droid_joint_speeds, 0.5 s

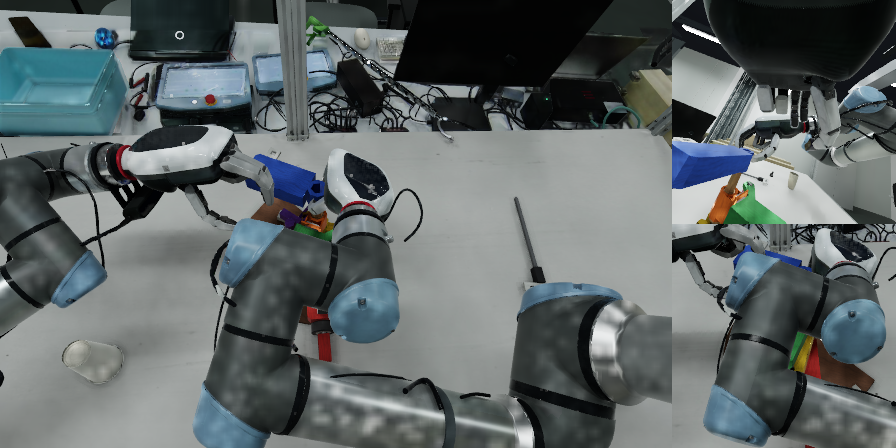R joints 26 -25 85 -270 -41 -46, 597 -54 258, 32 64 -70, 90 -44 1, 38, tips -29 110 191, -30 162 193, -52 159 185, -19 106 114, -62 116 85. L joints -52 -119 -92 -42 116 66, 498 62 359, -82 -52 -24, -30 75 -60, 58, tips -66 -94 181, -64 -170 185, -84 -159 173, -37 -102 119, -79 -117 77. Camera 186 -29 844, 50 -7 -86, -6 -100 5

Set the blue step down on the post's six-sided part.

[0.00, -0.01, -0.01, 0.02, 0.00, 0.00, 1.00, 0.000, 0.000, 0.000, 0.000, 0.000, 0.000, 0.000, 0.000, 0.000, 0.000, 0.000, 0.000, 0.000, 0.000, 0.000, 0.00, 0.00, 0.00, 0.00, 0.00, 0.00, 0.42, 0.000, 0.000, 0.000, 0.000, 0.000, 0.000, 0.000, 0.000, 0.000, 0.000, 0.000, 0.000, 0.000, 0.000, 0.000]
